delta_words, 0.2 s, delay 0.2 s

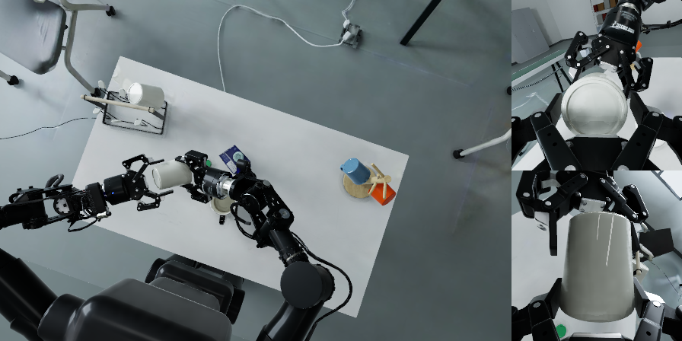R -215 955 60, -83 48 27, -3 -52 85, 79. L -239 929 45, 95 15 28, 24 25 -94, 86. Camera 1208, 0 100 6, 100 0 0

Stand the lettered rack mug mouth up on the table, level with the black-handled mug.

R left 2 down 1 near 2 tipaway 1 ccw 1 close 17 L left 71 down 2 near 18 tipnear 4 ccw 6 tipright 1 open 1
